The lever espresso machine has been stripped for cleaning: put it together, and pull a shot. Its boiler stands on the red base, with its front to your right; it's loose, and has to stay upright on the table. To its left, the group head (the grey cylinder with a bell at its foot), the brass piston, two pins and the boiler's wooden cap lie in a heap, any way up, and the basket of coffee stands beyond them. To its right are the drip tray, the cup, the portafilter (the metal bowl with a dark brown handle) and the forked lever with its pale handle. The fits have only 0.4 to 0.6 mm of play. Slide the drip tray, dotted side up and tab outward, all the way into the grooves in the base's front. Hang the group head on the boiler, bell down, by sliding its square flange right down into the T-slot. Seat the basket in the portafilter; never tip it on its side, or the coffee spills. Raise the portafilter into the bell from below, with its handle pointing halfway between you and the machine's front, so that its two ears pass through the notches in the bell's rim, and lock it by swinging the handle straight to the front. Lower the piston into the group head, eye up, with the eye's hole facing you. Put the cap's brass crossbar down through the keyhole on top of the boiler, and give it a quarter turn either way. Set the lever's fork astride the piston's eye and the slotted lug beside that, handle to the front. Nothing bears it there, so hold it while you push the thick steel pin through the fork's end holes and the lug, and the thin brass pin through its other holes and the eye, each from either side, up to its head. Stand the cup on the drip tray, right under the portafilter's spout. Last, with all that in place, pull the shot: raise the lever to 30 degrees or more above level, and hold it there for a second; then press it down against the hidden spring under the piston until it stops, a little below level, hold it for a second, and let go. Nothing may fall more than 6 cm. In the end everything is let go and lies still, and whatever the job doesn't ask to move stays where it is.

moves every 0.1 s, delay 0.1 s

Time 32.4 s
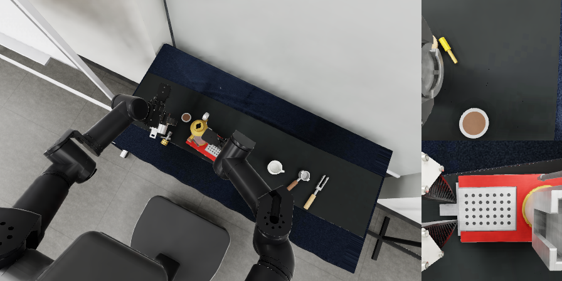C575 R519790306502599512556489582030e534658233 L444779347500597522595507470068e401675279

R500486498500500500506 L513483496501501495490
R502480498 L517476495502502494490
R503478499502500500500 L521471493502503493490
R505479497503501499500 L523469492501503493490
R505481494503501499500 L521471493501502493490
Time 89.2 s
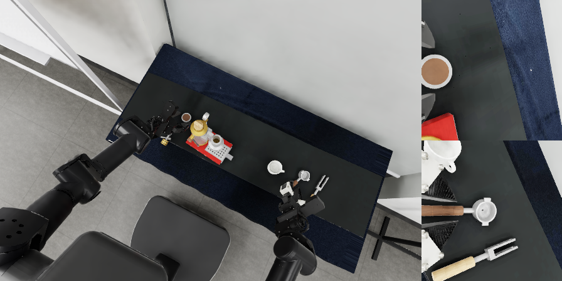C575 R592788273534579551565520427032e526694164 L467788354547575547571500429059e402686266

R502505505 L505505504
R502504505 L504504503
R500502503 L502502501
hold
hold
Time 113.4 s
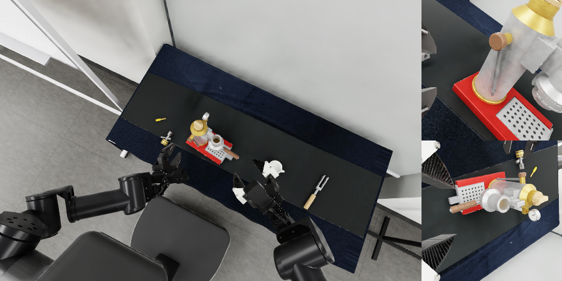C575 R529737287476574563576474559076e570648159 L459773312526559576539566435044e375692241

R506486481501507501500 L494501504495495497500
R505488480501507501500 L494502502494495498500
R508480479503510502500 L491503502492493497500
R510477472503512502500 L491502505491491496500
R511480473503515502500 L488503506489490495500
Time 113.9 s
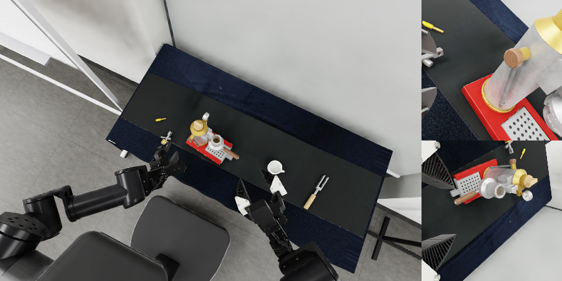C575 R533727279484569570585474545076e571631150 L456774314521567571549556433044e375692239

R511484472503517503500 L486504507487488494500
R509497481503518503500 L484504509486487494500
R508508490503518503500 L485504508486487494500
R502522502504518505500 L485503508487487494500
R501530510505518505500 L485504507486487495500
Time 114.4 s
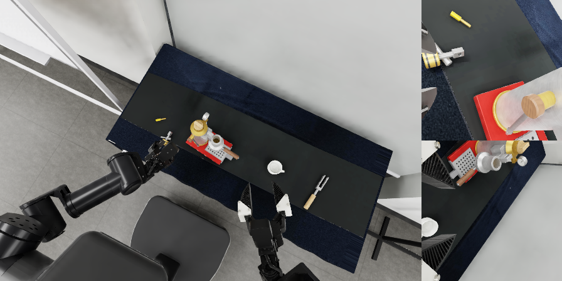C575 R542720272508562578596474511076e570622147 L449777316515581557568533435044e377693239

R501536513504518504500 L484505507486487495500
R502536514504519504500 L485503510487487494500
R501535516505519505500 L487502509489489495500
R501536516505518505500 L489501508491491496500
R502536515504518504500 L494500506494494497500
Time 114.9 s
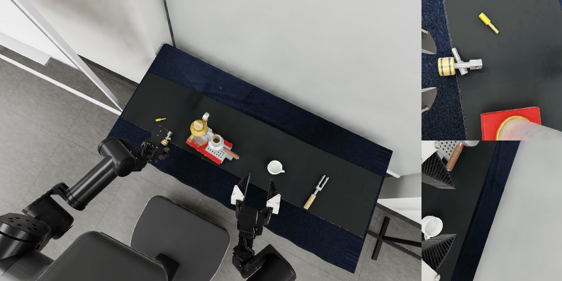C575 R545735279531555577595480476076e564655152 L442780317513591540583512445044e380694240

R503536515504519504500e458562514 L496500505497496498500
R503536516505519504500e453558516 L499500502
R504536515505520504500
R506536515504519503500
R505536516505519503500
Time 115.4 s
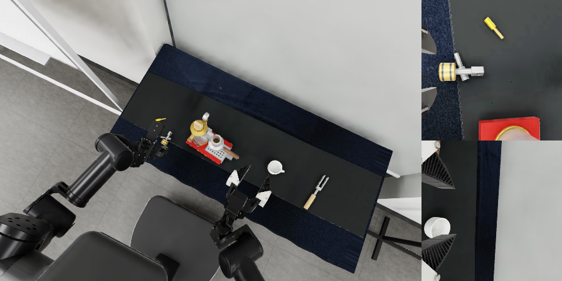C575 R548750287551552569584488447076e546681158 L440781319513592537585508448044e382694241

R510535512504518503500
R513535508503517503500
R513524505502512501500
R515523502502511501500
R519525499502512501500
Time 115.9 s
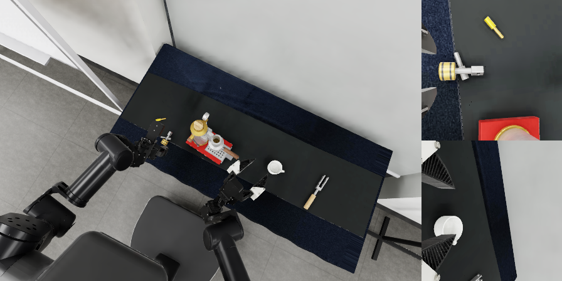C575 R553767292567550555565496424076e525695172 L440781319514592536585508448044e382694241

R519526498502511501500
R511516500501507501500
R510513499500505500500
R511511500501505500500
R510512499501505501500
